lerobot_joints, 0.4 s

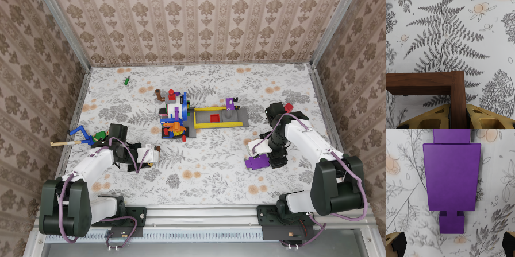R joints 10 79 51 -61 -1 -92, 215 -267 72, 0 1 -100, 98 20 0, 76. L joints -4 69 30 -35 33 81, 205 198 48, 18 -56 -81, -98 -4 -18, 10. Camera -158 1 948, 49 3 -87, 0 -100 -3
{"right_j1.pos": 9.8, "right_j2.pos": 79.3, "right_j3.pos": 51.3, "right_j4.pos": -61.5, "right_j5.pos": -1.1, "right_j6.pos": -92.2, "right_grip.pos": 82, "left_j1.pos": -3.9, "left_j2.pos": 69.1, "left_j3.pos": 30.2, "left_j4.pos": -34.7, "left_j5.pos": 33.0, "left_j6.pos": 80.9, "left_grip.pos": 11}

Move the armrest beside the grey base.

{"right_j1.pos": 9.8, "right_j2.pos": 79.3, "right_j3.pos": 51.3, "right_j4.pos": -61.5, "right_j5.pos": -1.1, "right_j6.pos": -92.2, "right_grip.pos": 83, "left_j1.pos": -2.4, "left_j2.pos": 70.8, "left_j3.pos": 25.8, "left_j4.pos": -22.3, "left_j5.pos": 40.5, "left_j6.pos": 77.6, "left_grip.pos": 0}
